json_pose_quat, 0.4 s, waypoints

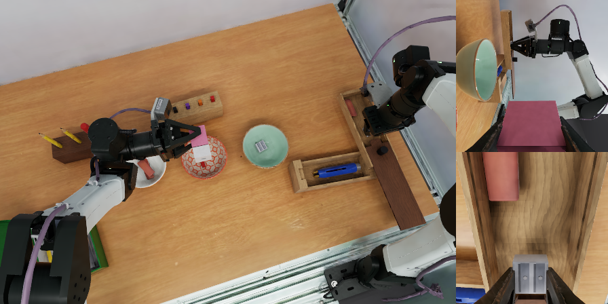R 316 -438 69, 1 -1 -100, -3 -100 1, 23. L 400 -6 149, -9 -100 -1, 3 -1 100, 36. Camera 153 -3 759, 29 -9 -95, -29 -96 0
{"right": {"position": [0.316, -0.438, 0.069], "rotation": [0.003, 1.000, -0.015, 0.003], "gripper": 0.023}, "left": {"position": [0.400, -0.006, 0.149], "rotation": [0.703, 0.709, -0.023, -0.043], "gripper": 0.036}}

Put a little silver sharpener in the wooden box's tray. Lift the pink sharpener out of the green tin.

{"right": {"position": [0.318, -0.438, 0.061], "rotation": [-0.003, 1.000, -0.014, -0.006], "gripper": 0.012}, "left": {"position": [0.400, -0.006, 0.148], "rotation": [0.705, 0.708, -0.024, -0.041], "gripper": 0.025}}
